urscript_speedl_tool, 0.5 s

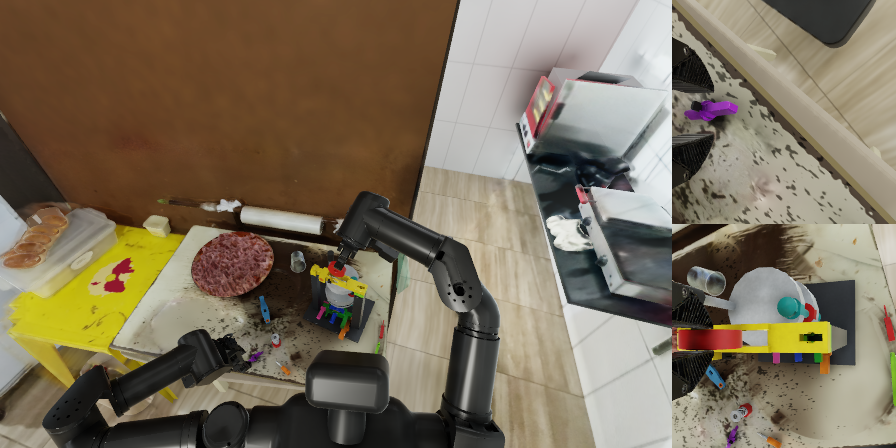R 26 835 602, -24 97 10, -42 -1 -91, 18. L -302 1142 414, 12 95 28, -58 -16 80, 35. Camera 1207, 1 73 68, 100 -2 0

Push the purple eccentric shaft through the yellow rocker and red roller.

speedl(in_tool([0.000, 0.000, 0.000, 0.00, 0.00, 0.00]), a=5) # right
rq_move(255) # right
speedl(in_tool([0.003, -0.004, 0.010, -0.12, 0.00, 0.02]), a=5) # left
rq_move(171) # left
